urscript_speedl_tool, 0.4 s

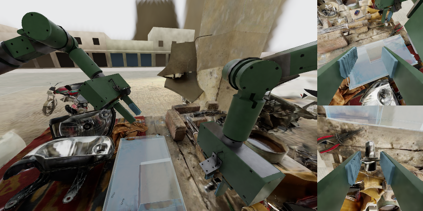R 154 310 168, 0 100 0, -25 0 97, 35. L -84 179 310, 63 76 -12, -17 -1 -99, 48. Base. Camera 430, 0 42 91, 100 0 0

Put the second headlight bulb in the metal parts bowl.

speedl(in_tool([0.003, -0.001, -0.008, 0.00, 0.01, -0.01]), a=5) # right
rq_move(255) # right
speedl(in_tool([0.000, 0.000, 0.000, 0.00, 0.00, 0.00]), a=5) # left
rq_move(114) # left
set_base([0.000, 0.000, 0.000])
